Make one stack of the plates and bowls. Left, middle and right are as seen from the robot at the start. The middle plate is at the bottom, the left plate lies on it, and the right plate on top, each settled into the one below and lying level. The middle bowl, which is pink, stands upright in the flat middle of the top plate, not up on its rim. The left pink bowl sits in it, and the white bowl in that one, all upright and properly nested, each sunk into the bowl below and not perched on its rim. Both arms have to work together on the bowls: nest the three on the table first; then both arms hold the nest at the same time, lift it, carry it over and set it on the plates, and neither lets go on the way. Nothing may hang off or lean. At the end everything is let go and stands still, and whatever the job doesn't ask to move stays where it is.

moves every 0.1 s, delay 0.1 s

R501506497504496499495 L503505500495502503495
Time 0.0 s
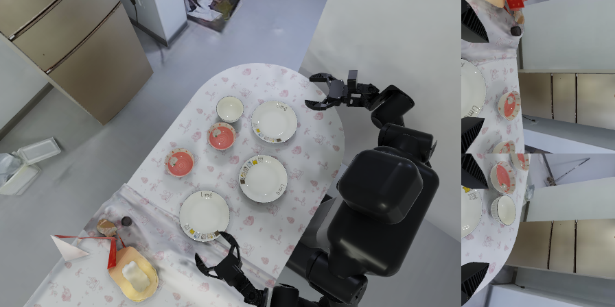C572 R567762398407528525527502596094e671782327 L476763263436528572575500566095e585782197

R502511493508493499495 L506511501491505505495
R504521490509491498491 L510518502487507506490
R505524489511489497493e543468496 L510521501485508507492e514466459
R505526489511488497489e541466504 L512523502484508507489e510463459
R506527488511488496492 L513525501483508507492
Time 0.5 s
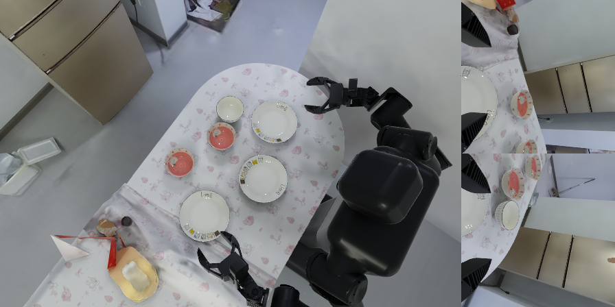C572 R568768394404525514510481598084e683774324 L479770263439535571579526555084e589772185

R506526489511489497489 L512523502484508507489
R505523489512488497492 L512522502485508507492
R505524489512488497489e514485513 L512521502485508508489
R505523489512489498492e513485515 L512522501484508508492
R506525489512489497489 L512522501484508507489
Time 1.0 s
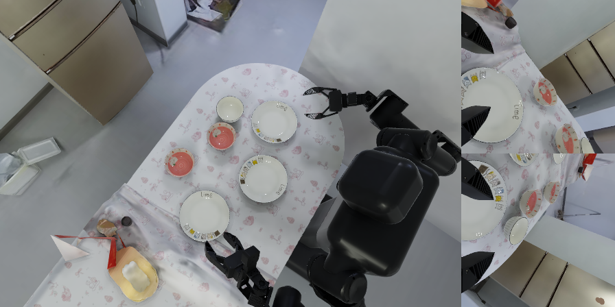C572 R570777388404527501490461591070e690766327 L484778264442544568579549535071e590760174

R505523490512488497492 L511521502485508507492
R505522490512488498489 L511521502485508508489
R505522490512489498492 L512521501484508508492
R504522490512489498489 L513521501484508507489
R504521490512488498492 L513520503485508507492
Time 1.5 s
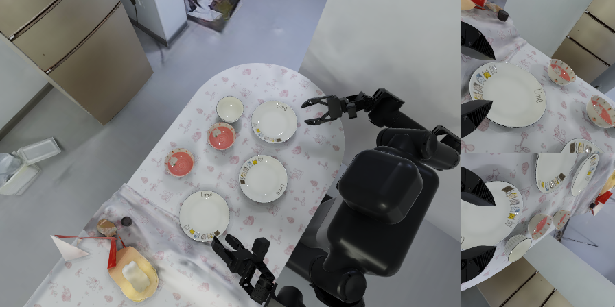C572 R573788383406532488471442576056e692764333 L488788264443554562573568508056e585749166

R504521490512488498489 L512520502485508507489
R505521490513488498492 L513520502485508507492
R504521490513488498489 L512520502484508508489
R503520491512489498492 L513520503485508508492
R500521490512489498490 L512522504485508507489e473497498
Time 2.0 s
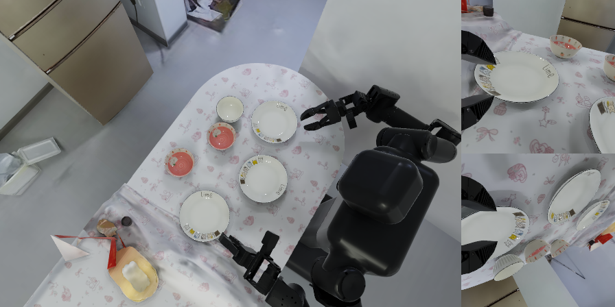C572 R575799377411540477454428552041e690765340 L493797264441561554560577478042e574742162

R497520490511490498493 L510522504486507506492e473503501
R497512493506494499495 L505515504492505504495
R494507495502498500500 L500512505497502501500
R492507496 L494510505
R491505496 L493508506
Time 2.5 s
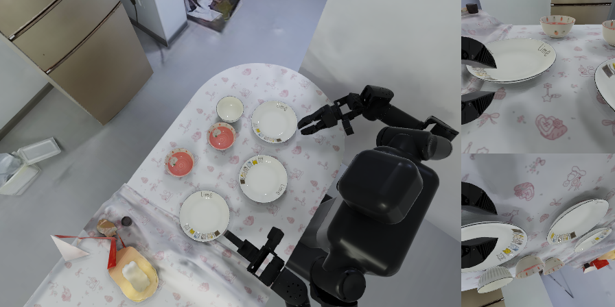C572 R573806373415545472447424537033e688766344 L495805266441564549551577461033e564742162

R493505498500499500500 L494506505
R494504498 L495505503499501500500
R495504498 L495505503e500509504
R495503498 L496505503e502511504
R495504498 L495504503
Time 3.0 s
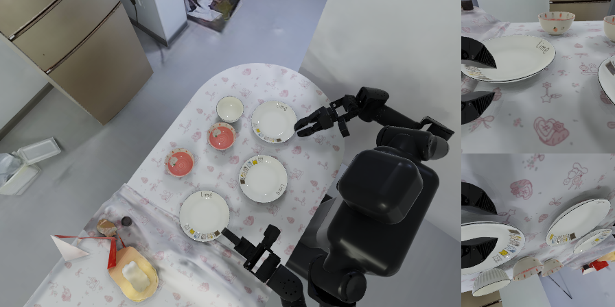C572 R570808372415545472447423536032e686768345 L493808268441564549550576460033e561746164

R496504498 L496504503
R498502499 L497503502
hold
hold
hold
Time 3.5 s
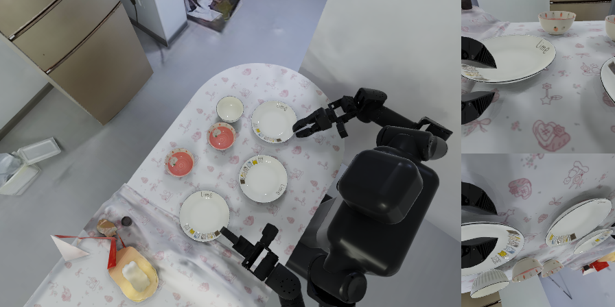C572 R569808371415545472447423536032e685769345 L492809270441564549550577460033e560748165

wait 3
R497504500501500500492 L497503500499500501490
R495508501501500500492 L495506501499500501490
R494507500500500500482 L494506502500500500482
R494505499500500500486 L494505503500500500486
R496503499500500500477 L496503503500500500478
R498502499500500500483 L498501501500500500483
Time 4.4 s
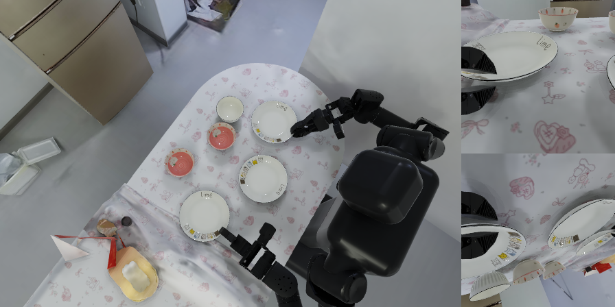C572 R566811372415546472447423536012e683771345 L489812270441564548550576459013e558750166

R499500500500500500491 L499499500500500500491
hold
R500497500 L499496500
R500494500 L499494500e505501500
R500485500 L499487500e506499499
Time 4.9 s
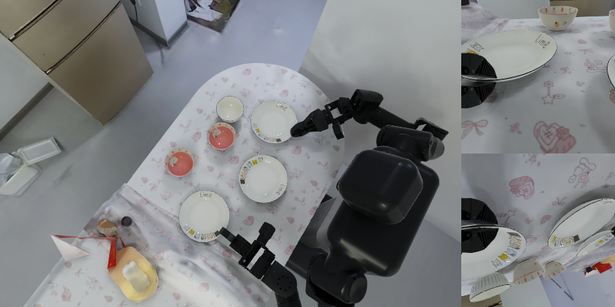C572 R566811372416546472446424536004e683771345 L489812270441566548551576459004e558750166

R499476500 L499479501
R498465499 L498469502
R499461499 L497464502
R499474499 L497475502
R499489499 L497487502
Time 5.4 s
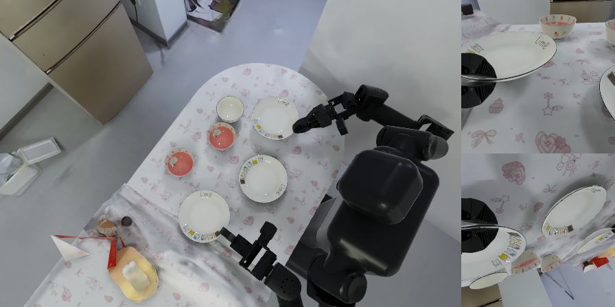C572 R566800372416546472446424537004e685768345 L490802270442566548551575459004e559748165

R500496499 L498495500
R499496499 L498495501
R499496499 L498495501
R499496499 L498495502
R499496499 L498495502
R499496499 L498495502
R499496499 L498495502
R499497499 L498495502
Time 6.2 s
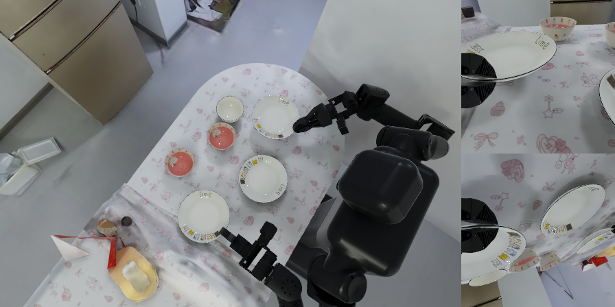C572 R566799372416546472446424536004e686768345 L490802270442566547551575459004e559748165

L498495502
L498496501
L499498500
L499498500
hold
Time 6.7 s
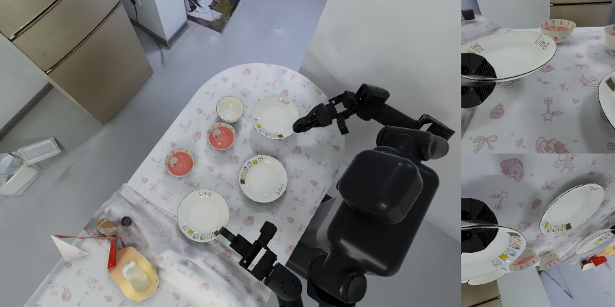C572 R566798371416546472447424536004e686768345 L489801270441565548551576459004e559747164

hold
L504499504500504501496
L509499508500508501496
L517501512500513500496
L521501514500517500496
L523501515499519501496
L522502515499518501496
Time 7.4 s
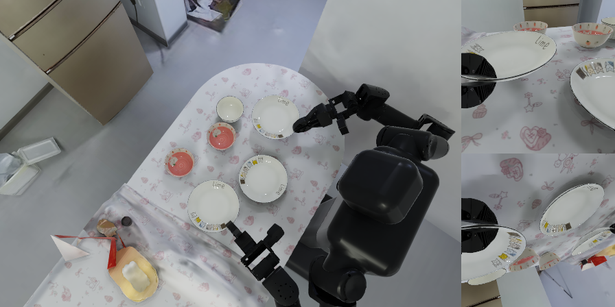C572 R566798371416546472447424536004e686768345 L497800277452564560540577450004e559742163

L523502516499518500496e492492499
L523502516499519500496e489494500
L522501516500519500496
L521500516500518501496
L522500516500518501496
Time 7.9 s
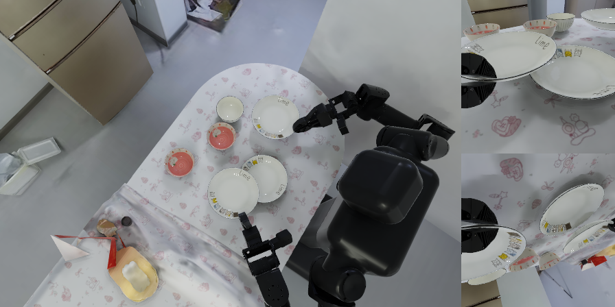C572 R566798371416546472447424536004e686768345 L511800286477564573517577438004e550737163

L523500517500519500496
L522500517500519500496
L522500517500518501496
L524507518500513500496
L527514519500508499496
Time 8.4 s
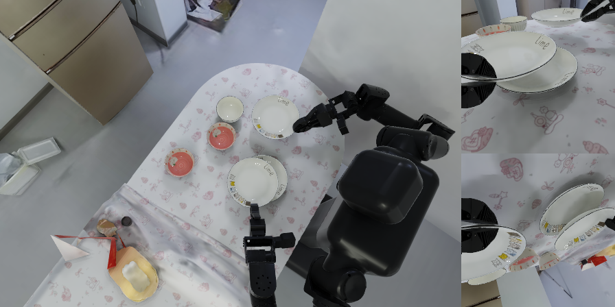C572 R566798371416546472447424536004e686768345 L522800295499564577497577436004e535732168

L522513513499505499496
L518513508497503499496
L512515507496500499496
L510513503497500499496
L507509499498501499496
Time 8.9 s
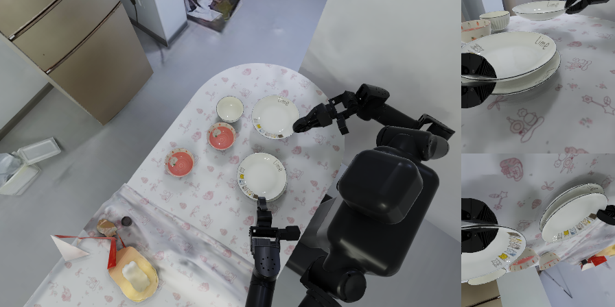C572 R566798371416546472447424536004e686768345 L530806301503566575493575435004e515722181

R500500498 L502505499498500499514
R500500496500498500496 L500502499499499499507
R500501494
R500502492500497499496 L500501497
R500502491500497499496 L500499490
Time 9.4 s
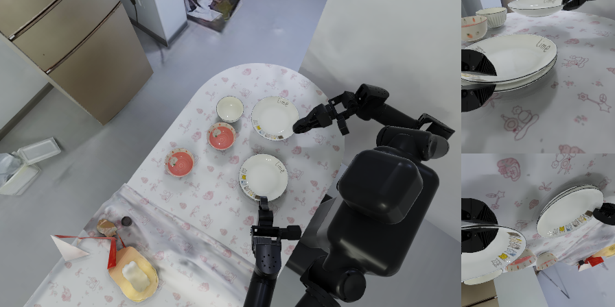C572 R566798369416546470446423535004e686768346 L531807301504566575494575434011e517724180

R499501490500497500496 L499496484
R499501491500497500496 L497491479
R499501493 L495488478
R500501496 L493491485
R500502497500499499496 L491493493499499500507
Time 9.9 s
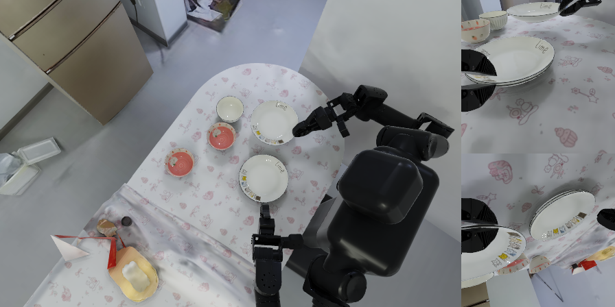C572 R565798366417545467445423532004e686768347 L531802293504566575494575434011e537734167

R501503498 L490493497499500500507
R500502498 L490492498499500500505
R500502499 L491494498
R501502499499499500496 L493496499
R501502499 L494497499
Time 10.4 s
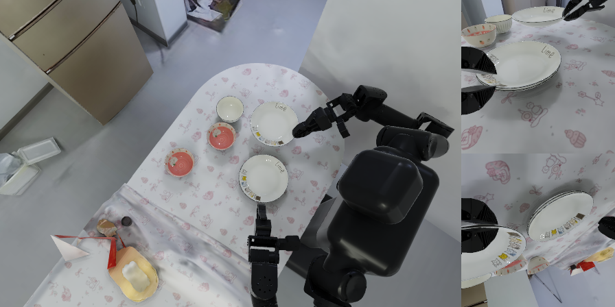C572 R565798365418546466444423532004e686768347 L527798292504566575493575434016e539735166

R500502500 L495498498
R500502499 L495498498
R500502499 L495498498
R500502499 L496498499
R500502500 L497500499
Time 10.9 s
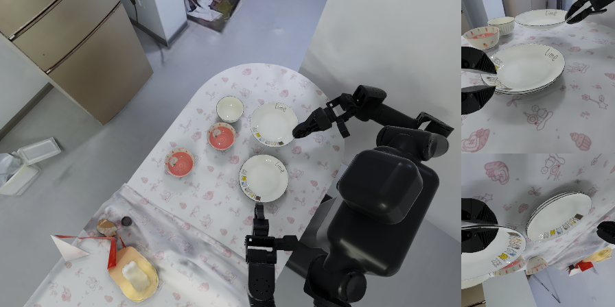C572 R565798364418545465444423532004e685768347 L525796292504566575493575434016e539735166

L499502498
L500503498
L500503498
L500503498
L500503498
L500503498
L500503498
L500502498
hold
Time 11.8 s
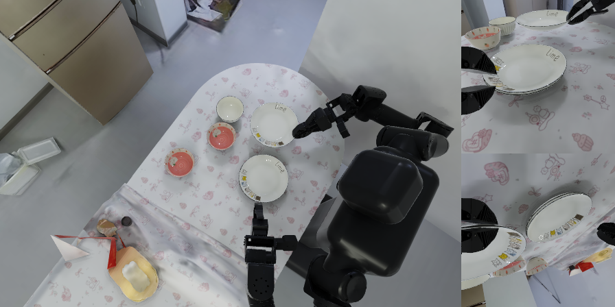C572 R565798364418546465444424532004e685768348 L524796292504567574493574434016e537734167

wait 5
R499500492500496500496 L486500506497496499500
R497500483500493500496 L472500512494492499500
R497499485500494500496 L477499511496495500500
R496498481500492500496 L479499511495495500500
R495498474500488500496 L471500513493492499500
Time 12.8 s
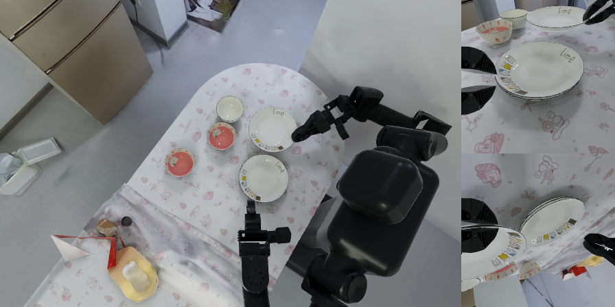C572 R564799360421546459441424528004e684768350 L516796296499571570501570429016e528729171

R496498476500490501496 L475499512495495500500
R496499476500490500496 L475499511495494500505
R495499472500488500496 L469500513493492499505
R496498477500490501496 L475498512495495500500
R496499478500490500496 L474498511495495501500
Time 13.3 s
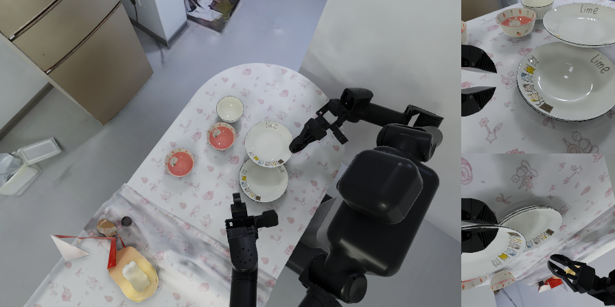C572 R561798346431545444437424516004e679769357 L502796303492579561512561422020e511714186

R495500473500488500496 L471500512493492499500
R496498480499492501496 L478498511496495500500
R497498480499492500496 L478498511496495500500
R496500475500489500496 L473500512494493499500
R494501471500490500496 L466498516493492500505
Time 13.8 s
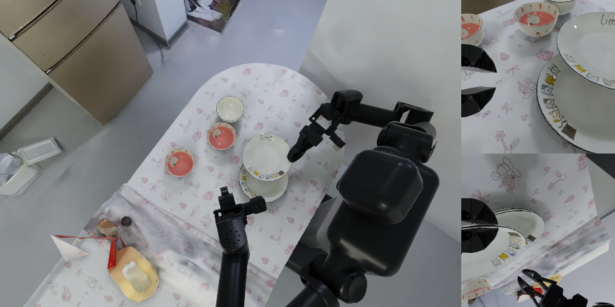C572 R559798335441546433435424505004e673771361 L489796308488585551523552418021e503706199

R494505473500493500496 L468499514493492500505
R494507475500495500496 L470499514494493500505
R494507476499496500496 L471499513494493499500
R495510482499498498496 L472499512494493499500
R496512487500499497496 L473498513495493500500
